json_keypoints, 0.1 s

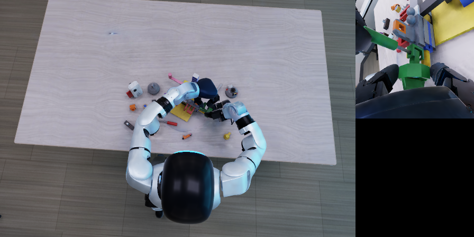R 286 -103 55, -8 87 -49, 61 -34 -71, 43, tips -19 64 129, -19 116 127, -51 51 53. L 299 -82 132, -28 -2 -96, 22 -98 -4, 12, tips 1 73 124, 2 91 129, 43 43 56. Camera 31 27 996, 23 1 -97, 3 -100 0
{"right": {"points": [295.4, -207.7, 113.5, 266.9, -92.6, 77.3, 305.4, -114.2, 32.8], "thumb": [-19.2, 63.9, 128.7], "index": [-18.5, 115.6, 126.7], "middle": [-51.3, 50.9, 53.5]}, "left": {"points": [332.5, -78.7, 247.0, 302.1, -97.3, 131.4, 295.1, -66.1, 132.6], "thumb": [0.6, 73.2, 124.4], "index": [1.5, 91.0, 128.9], "middle": [42.7, 42.5, 56.4]}}

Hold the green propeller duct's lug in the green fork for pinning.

{"right": {"points": [295.3, -207.6, 113.4, 279.9, -99.8, 62.0, 292.2, -106.7, 47.8], "index": [-18.6, 115.7, 126.7], "middle": [-51.3, 50.9, 53.4]}, "left": {"points": [332.0, -79.6, 241.8, 299.8, -92.2, 126.5, 295.4, -72.7, 127.3], "index": [1.6, 91.4, 129.1]}}
